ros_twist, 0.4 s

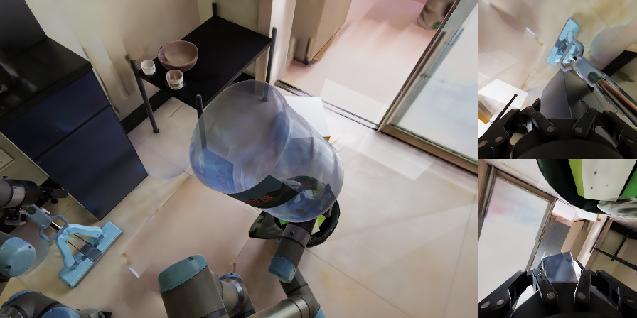R 444 -509 444, 91 -41 7, 40 84 -37, 68. L 377 369 422, 45 1 -89, -2 100 0, 88. Camera -17 -273 1278, 55 3 -83, 5 -100 0

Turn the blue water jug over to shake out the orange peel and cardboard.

right_twist: {linear: {x: 0.005, y: 0.000, z: -0.042}, angular: {x: 0.28, y: 0.03, z: -0.01}}
right_gripper: {position: 0.026}
left_twist: {linear: {x: 0.000, y: 0.000, z: 0.000}, angular: {x: 0.00, y: 0.00, z: 0.00}}
left_gripper: {position: 0.088}
